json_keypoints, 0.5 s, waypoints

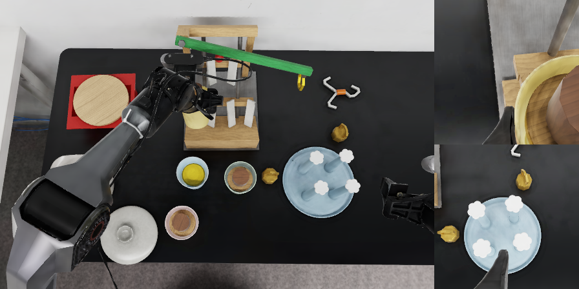R 227 -323 329, 55 -7 -83, -13 -99 0, 83. L 462 37 146, 29 -15 -95, -12 -99 12, 72. Camera 149 -6 859, 28 -1 -96, -2 -100 0
{"right": {"points": [161.2, -314.5, 428.7, 233.5, -271.8, 328.8, 220.5, -373.5, 328.5]}, "left": {"points": [427.6, 55.1, 259.4, 456.8, -7.8, 151.3, 467.9, 82.6, 140.5]}}

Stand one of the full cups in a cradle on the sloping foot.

{"right": {"points": [161.2, -314.6, 428.8, 233.6, -272.0, 329.0, 220.6, -373.7, 328.8]}, "left": {"points": [430.4, 32.9, 265.0, 456.0, -19.2, 152.6, 465.4, 59.8, 146.5]}}
